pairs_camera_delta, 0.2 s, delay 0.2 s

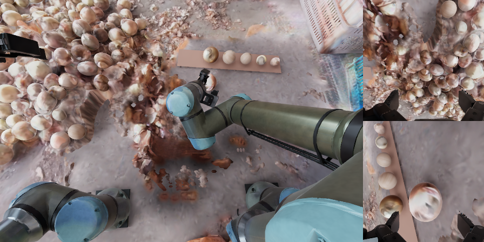R 91 -153 719, 31 -33 89, -33 84 43, 86. L -362 -149 379, -2 -19 98, -100 8 -1, 88. Camera 735, 0 -34 -94

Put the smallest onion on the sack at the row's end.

R: position x=+11 y=-18 z=+38 rotation rx=+0.1 ry=-0.2 rz=+0.1
